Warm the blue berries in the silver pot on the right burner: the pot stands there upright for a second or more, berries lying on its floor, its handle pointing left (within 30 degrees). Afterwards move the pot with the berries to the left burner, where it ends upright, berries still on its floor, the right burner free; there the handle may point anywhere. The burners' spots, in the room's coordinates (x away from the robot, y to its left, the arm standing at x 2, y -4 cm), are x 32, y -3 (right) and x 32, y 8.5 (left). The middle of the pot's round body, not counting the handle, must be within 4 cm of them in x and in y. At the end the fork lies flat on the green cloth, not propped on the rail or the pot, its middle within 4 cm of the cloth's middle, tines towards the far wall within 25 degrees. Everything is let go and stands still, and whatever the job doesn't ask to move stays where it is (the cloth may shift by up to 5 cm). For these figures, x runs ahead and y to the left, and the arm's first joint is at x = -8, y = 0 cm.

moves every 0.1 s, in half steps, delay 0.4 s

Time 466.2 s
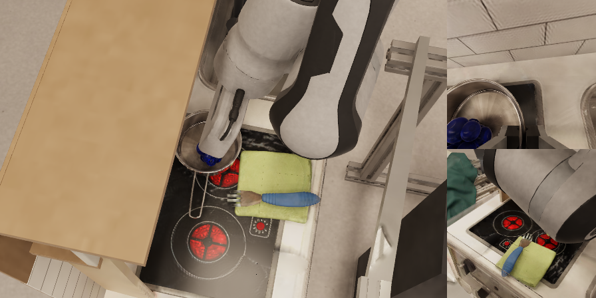C568 R501691338465593491523517596005e560550340

R490498425502496502495
R493498418502496502495
R494498410502498502495
R493498404503498504495
R493500408503496504495
R497500420
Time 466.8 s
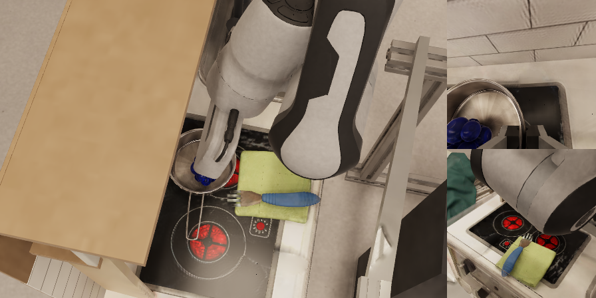C568 R498691329464593489518518597005e556550337

R500500443502500502495
R503512461
R507520475
R508526483504506499495
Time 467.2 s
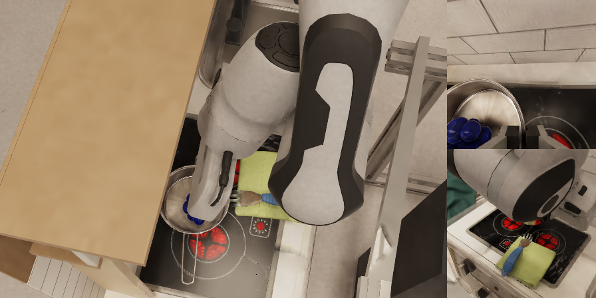C568 R495691314463592487513519597005e549551330

R506528487504506499495
R501526494504504499495
R498524500
R499522504504504501495
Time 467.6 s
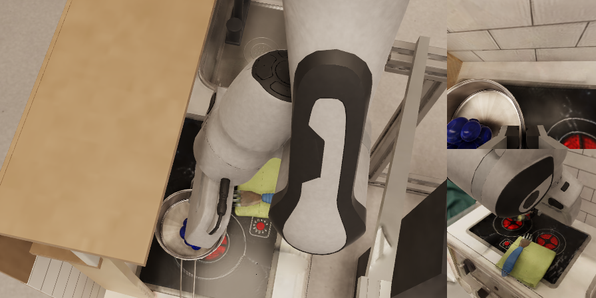C568 R495692307463592486511519598005e545552325

R499520506504504501495
R501520506504504501495
R501516506506504501495
R499514506506502501495
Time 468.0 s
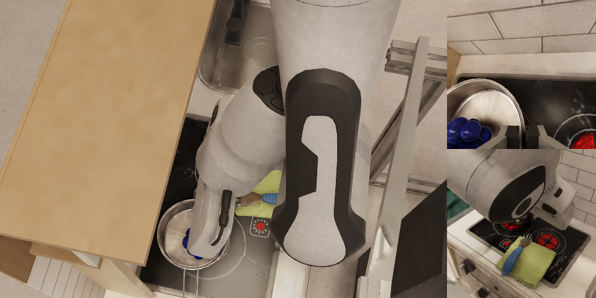C568 R495696305463592486511519597005e542555325

R499508504506502501495
R499504504
R501502506506502499519
R501502508506502499519
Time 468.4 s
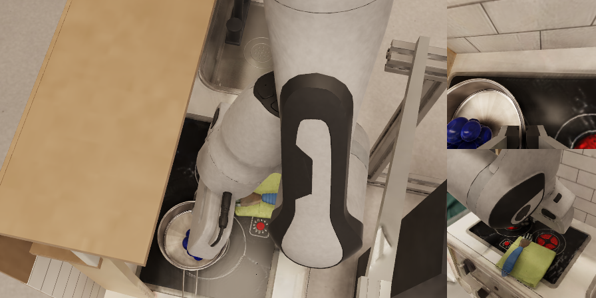C568 R495698305463592486512520597005e540558326

R501502508506502499517
R501500506
hold
hold
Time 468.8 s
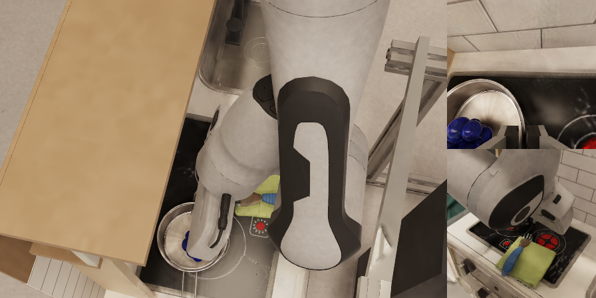C568 R495699305463592486512519597016e539559325

hold
hold
hold
hold
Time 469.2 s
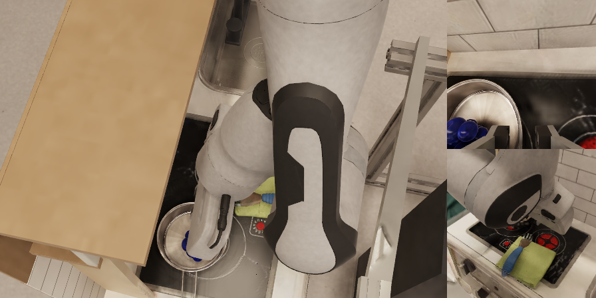C568 R495699306463592489513517598022e539559324

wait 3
R510472503
R521446505
R538414511
R553388517
R570378527500498498540
R581380533499498496540
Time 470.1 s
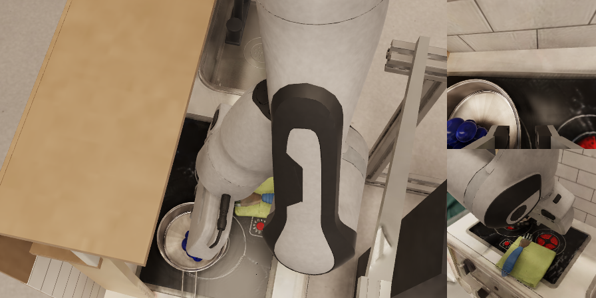C568 R495699306463592489513517598022e540558324

R570412525499498496540
R554446513499500494520
R536474497499500494507
R520488485497500494500
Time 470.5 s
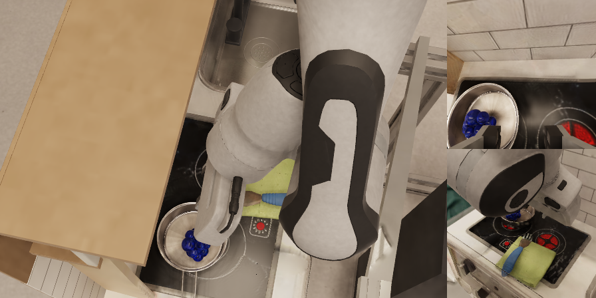C568 R499687309460591489513517598048e549548325

R512494484495498495500
R508494487495500497500
R507492491
R506492497
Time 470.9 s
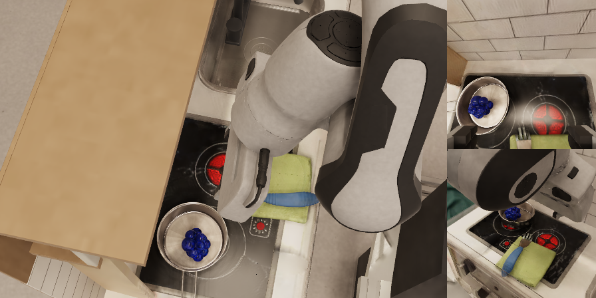C568 R505679313461591491513516598078e560539324

R506492501
R505494503
R503498504
hold
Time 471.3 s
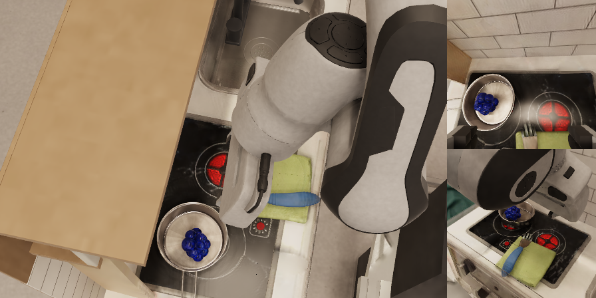C568 R506679311462592489513517598078e561538323

hold
hold
hold
hold
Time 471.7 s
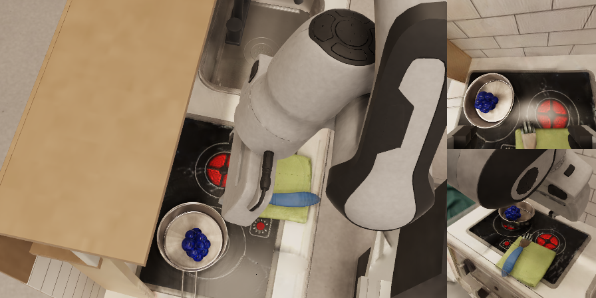C568 R507678311462592489513517598078e562537322

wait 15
R496498501
hold
hold
hold
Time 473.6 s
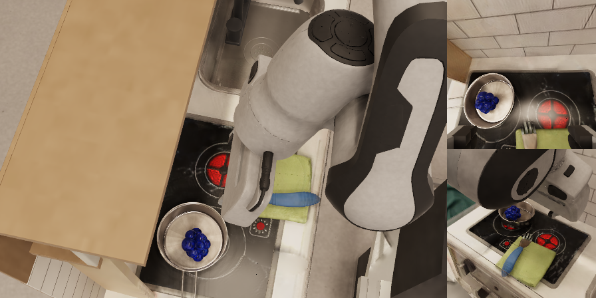C568 R506678311462592489513517598078e562538323

done
